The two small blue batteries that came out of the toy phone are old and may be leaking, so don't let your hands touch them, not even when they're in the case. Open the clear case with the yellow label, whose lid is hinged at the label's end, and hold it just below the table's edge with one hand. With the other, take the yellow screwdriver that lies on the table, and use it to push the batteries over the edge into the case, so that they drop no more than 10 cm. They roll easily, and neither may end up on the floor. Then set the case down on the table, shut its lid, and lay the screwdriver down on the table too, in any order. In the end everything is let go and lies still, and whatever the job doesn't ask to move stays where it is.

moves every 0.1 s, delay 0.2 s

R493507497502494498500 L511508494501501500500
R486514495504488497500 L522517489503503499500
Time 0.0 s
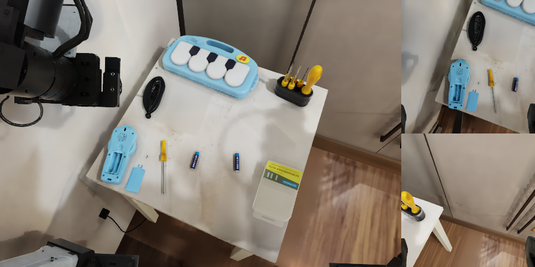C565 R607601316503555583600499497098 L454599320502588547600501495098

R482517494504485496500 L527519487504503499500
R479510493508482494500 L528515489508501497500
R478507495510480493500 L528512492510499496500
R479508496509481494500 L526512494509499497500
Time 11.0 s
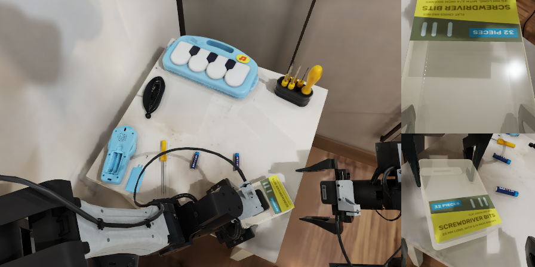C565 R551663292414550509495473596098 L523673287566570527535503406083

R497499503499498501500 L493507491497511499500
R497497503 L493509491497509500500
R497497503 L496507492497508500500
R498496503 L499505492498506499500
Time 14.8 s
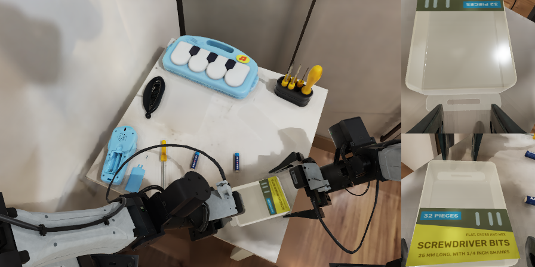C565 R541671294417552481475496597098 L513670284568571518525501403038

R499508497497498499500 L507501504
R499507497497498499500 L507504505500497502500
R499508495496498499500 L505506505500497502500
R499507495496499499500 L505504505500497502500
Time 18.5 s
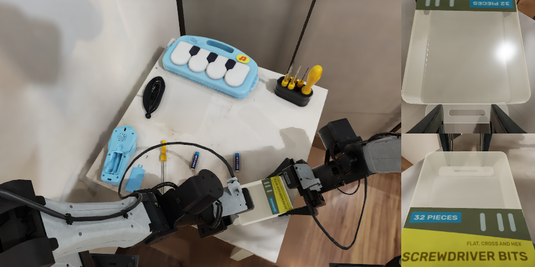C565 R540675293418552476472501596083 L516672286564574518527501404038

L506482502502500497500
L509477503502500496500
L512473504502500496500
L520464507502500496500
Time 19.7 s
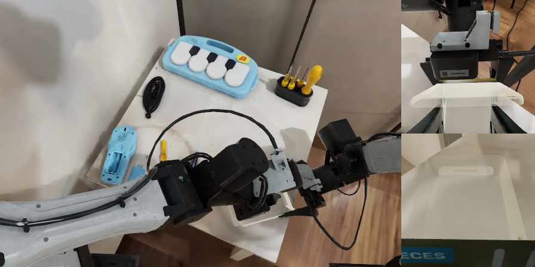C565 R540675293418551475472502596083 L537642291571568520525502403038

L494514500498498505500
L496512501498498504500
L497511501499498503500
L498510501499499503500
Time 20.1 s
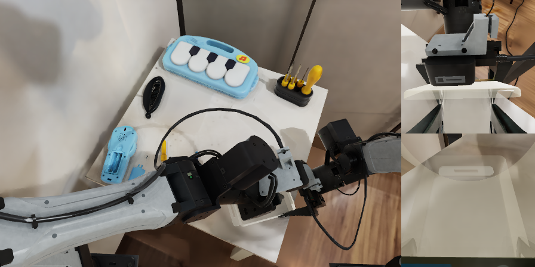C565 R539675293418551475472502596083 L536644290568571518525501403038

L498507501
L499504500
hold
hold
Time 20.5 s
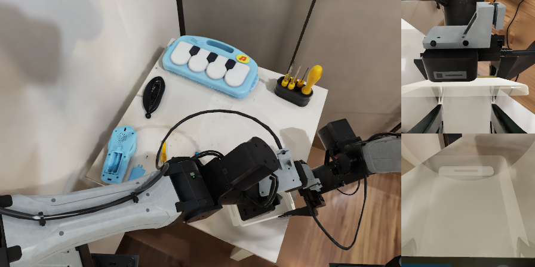C565 R539675293418551475472502596083 L535646291566572518526501403038

hold
R503493501501501499500 L485501498
R506486500 L470502497
R508481500501502499500 L459502495
R517480497500510501500 L461496502499494499500
R526482496500518503500 L468495507497489500500
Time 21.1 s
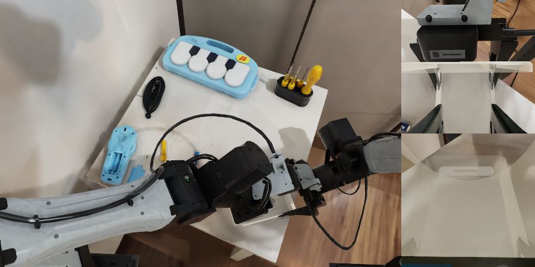C565 R540674293419554476473502596083 L528650289564575519527501404038

R535487493499523504500 L471501511494484502500
R537491494499525504500 L468508515492480504500
R537492496500525504500 L465510519491477505500
R537492495501524504500 L464509521491476505500
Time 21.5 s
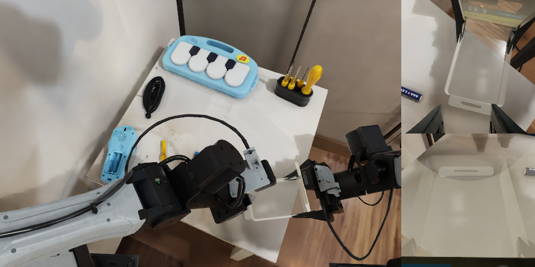C565 R552671292417555495495501600083 L520649292561576523539497408038

R536492494501524504500 L465508521491476505500
R536493491501523505500 L465509520491476505500
R534493488501522505500 L465509519492476505500
R533493487501521505500 L465508519492476505500
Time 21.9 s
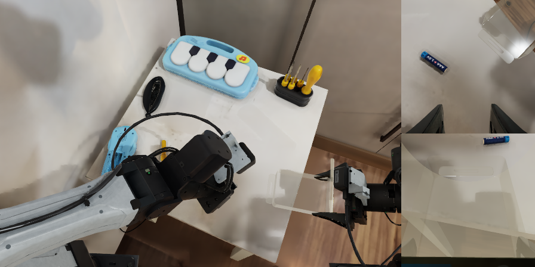C565 R567671293420555522527500596083 L510652298550582529559492420038

R529495486502520505500 L465508520492476505500
R526497486502520504500 L465508520492476505500
R513508487501512503500 L467508520492476505500
R503518489500504502500 L468508521491476505500
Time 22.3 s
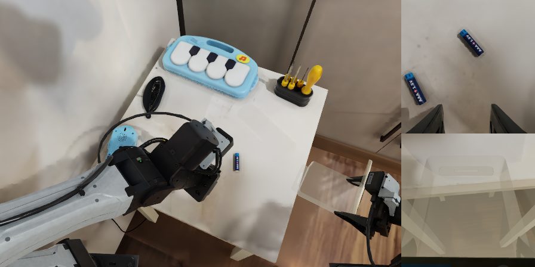C565 R581671292429555544553500585083 L500655305538586533577489437038

R495523492500499501500 L469506522492476505500
R497523497502499498500 L469505522492476505500
R499520502504500496500 L469505520492476506500
R500520503504500497500 L468506520492476506500
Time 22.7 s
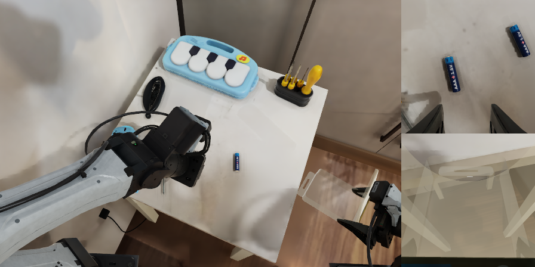C565 R582679288430557543556505583083 L491659311526591532590489459038

R499518503503501498500 L469506518492477506500
R499515503503501499500 L471505516493480505500
R499510503504501499500 L476504513494483505500
R498505503504501500500 L483501508496489503500
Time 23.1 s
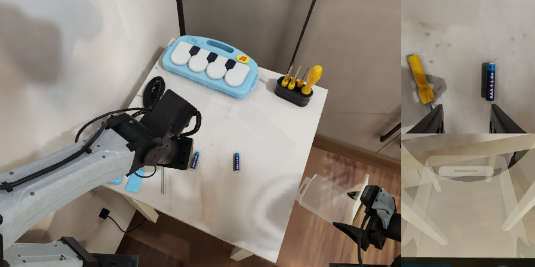C565 R583686288433561543556504583083 L483662317514595529598492481038

R497503502503501501500 L485500506497491503500
R495502501503500502500 L486500506497491503500
R494501500502500503500 L486500507497491503500
R494501499502500503500 L487500507497492503500
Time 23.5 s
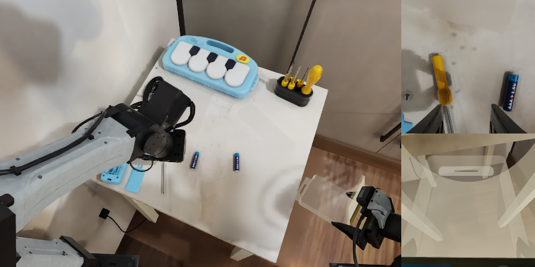C565 R584690289435562544556501583083 L479663319509596526599493491038

R494500499502500503500 L486500506498492503500
R493500499502501503500 L487500506498492503500
R493500498502501503500 L487500506498493503500
R493498498502500503500 L489499505498495503500
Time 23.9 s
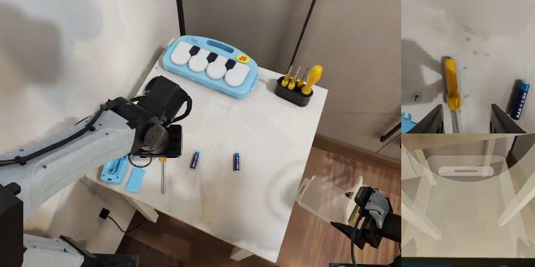C565 R584692289436563543556500583083 L476664321506597525600494498038

R494496499502500504500 L491498503499496502500
R494494499502500504500 L493498501499497502500
R493494499502500504500 L494498501
R493494499502500504500 L494498501
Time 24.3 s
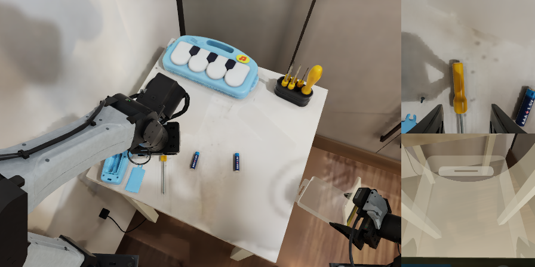C565 R584693289436563543556500583083 L475664322505597524600495502038

R493494499502500504500 L494498501
R494494499502500504500 L495498501
R494494500502500504500 L497499501
R496495500502500503500
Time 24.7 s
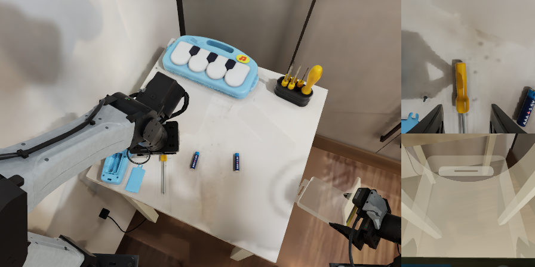C565 R584692289436563543556501583083 L474664322503597523600496503038

R496496500
R498497500
R499498500
hold
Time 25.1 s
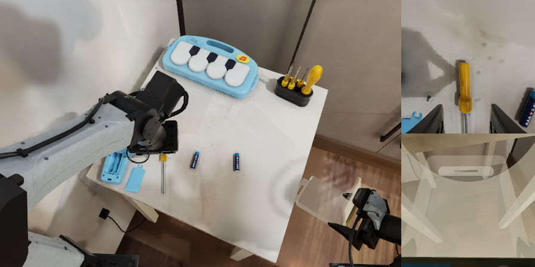C565 R582691289434561544556501583083 L474663322502597523600497503038

hold
hold
hold
hold
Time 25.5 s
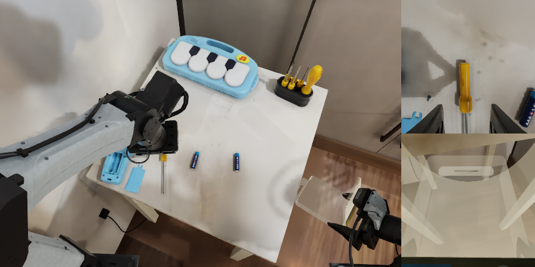C565 R582691289434560544556501583083 L474663322502597523600497503038

R497500503500498500500 L502509507
R494500507500496500500 L505518513500499500500
R492501511500494500500 L505526514499499501500
R494501515501495499500 L504525512498499501500
R498501516 L503516510
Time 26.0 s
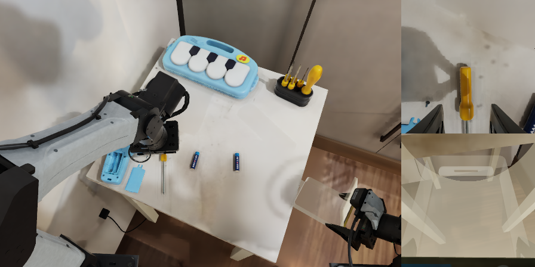C565 R579691288431560539551502586083 L474669324500598520600499504038

R497500516501498500500 L503509509501499499500
R497500516501498500500 L503505507501500499500
R497500517501497500500 L503505505
R497500515501497500500 L502505503
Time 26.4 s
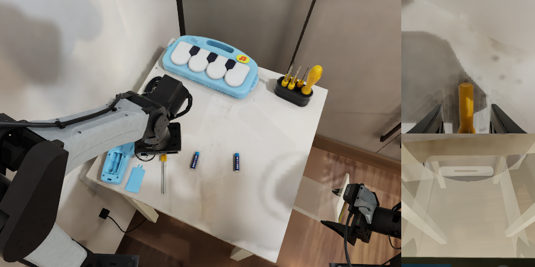C565 R577691292429561535545502589083 L474674325499598517600500505038

R497501513500498500500 L502505502500500500500
R497501512500498500500 L501505502
R498502509 L500505499498500501500
R501502507 L499503497
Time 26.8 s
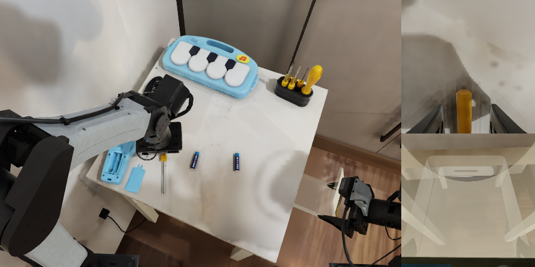C565 R575691295427561532541501591083 L474675326498599517600501506038

R502502505 L499501497
R502502505 L499501497
R502502505 L499501497
R502502505 L499501497
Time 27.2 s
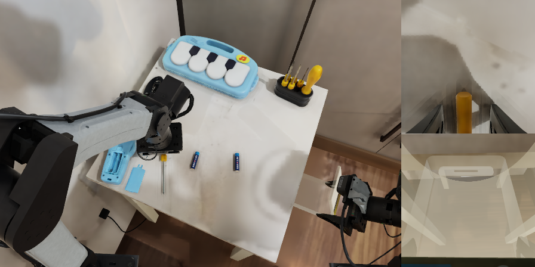C565 R574691295427561531540501592083 L474676326498599516600501506038

R502502505 L499501497
R502501504 L498501497
R501501502 L499501497
L499501497
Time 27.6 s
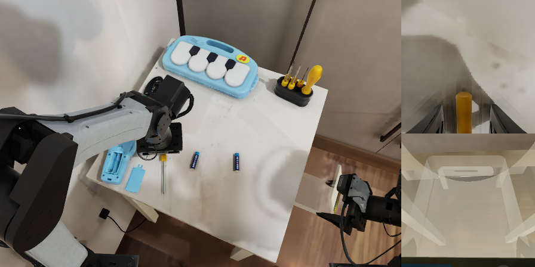C565 R575691296427561532541501591083 L474676326498599516600501506038

L499501497
L499501497
L499501497
L499501497
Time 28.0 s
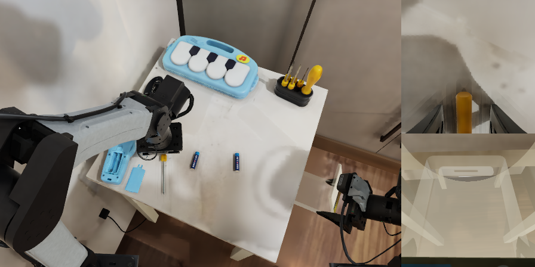C565 R575691297427561532541501591083 L474676326498599516600501506038

L499501497499500501462
L499501497499500501462
L498501498499500501485
L500500498499500500491
L500500498499500500491
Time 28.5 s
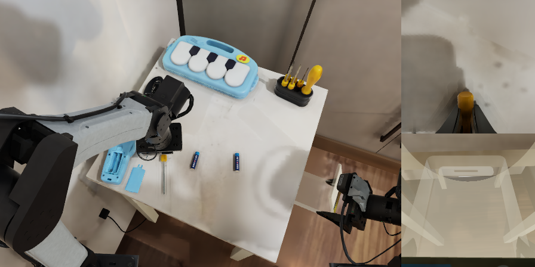C565 R575691297427561532541501591083 L474676326498599516600502506010

L500500499499500500491
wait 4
L501489500
L501478499
L507468503501501498491
L515459509504501496491
L529463518509502489491
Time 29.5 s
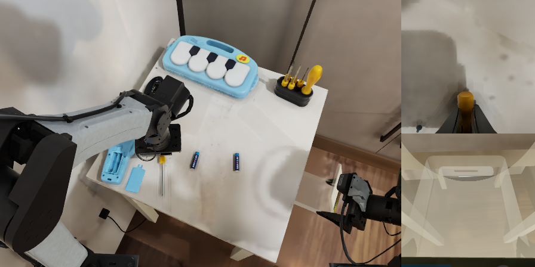C565 R575691297427561532541501591083 L473674323495599512600504506010

L540471520511503485491
L539481517509504485491
L545483522511504483491
L550482528514504480491
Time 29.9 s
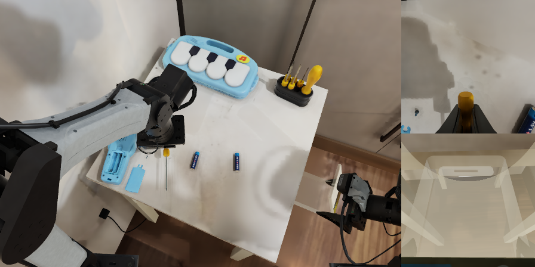C565 R575691296427561532541501591083 L479667326502599516600497504010

L551483529514504481491
L555483531514505480491
L557484531514505479491
L554485531514504480491
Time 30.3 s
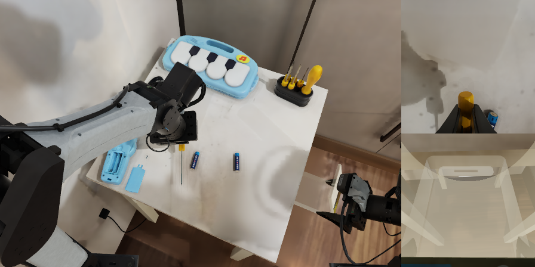C565 R575691296427561532541501591083 L489665330515596524599484500010

L553485530514504480491
L551483529513504481491
L548483527513504482491
L544482525512504483491
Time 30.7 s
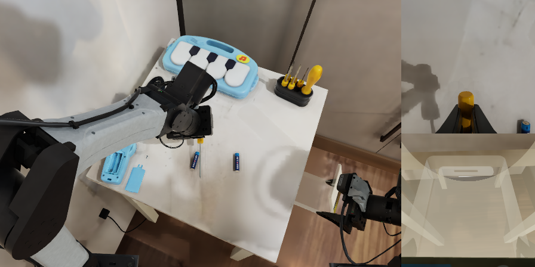C565 R575691296427561532541501591083 L500665335529591531596471496010

L537482522511503486491
L531487518508502490491
L527491515506501493491
L525493513505501495491
